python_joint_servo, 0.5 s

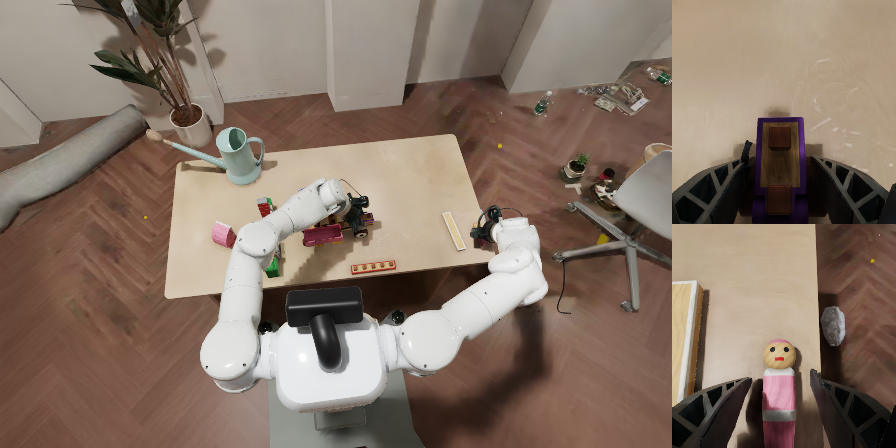R joints 0 -28 -60 -50 106 9 26, 459 -570 29, 50 5 -86, 10 -99 0, 46. L joints 11 -91 20 -43 -59 24 -40, 516 -138 71, 6 -51 -86, -99 -11 -1, 46. Camera -138 -21 1304, 46 -1 -89, -6 -100 -2
right.servo_j([-0.001, -0.485, -1.049, -0.880, 1.855, 0.154, 0.449])
right.gripper.move(0.046)
left.servo_j([0.192, -1.583, 0.347, -0.752, -1.029, 0.425, -0.699])
left.gripper.move(0.046)

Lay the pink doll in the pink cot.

right.servo_j([-0.020, -0.492, -1.044, -0.872, 1.866, 0.152, 0.445])
right.gripper.move(0.000)
